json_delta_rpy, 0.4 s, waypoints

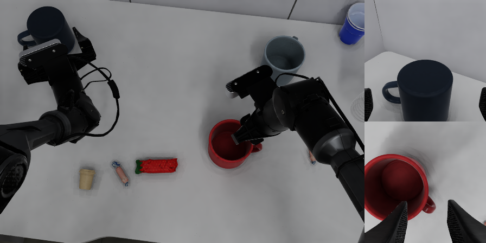R 370 -122 127, 15 13 -98, 61 -79 -1, 38. L 499 320 126, 83 50 -25, 52 -86 -1, 100. Camera 105 -9 874, 32 4 -95, 13 -99 0

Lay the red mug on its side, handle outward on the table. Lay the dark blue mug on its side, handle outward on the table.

{"right": {"position": {"x": 6.5, "y": 10.5, "z": -67.3}, "rotation": {"roll": -0.1, "pitch": 7.7, "yaw": 0.7}}, "left": {"position": {"x": 68.2, "y": 44.3, "z": -41.8}, "rotation": {"roll": -0.4, "pitch": 0.3, "yaw": -0.2}}}
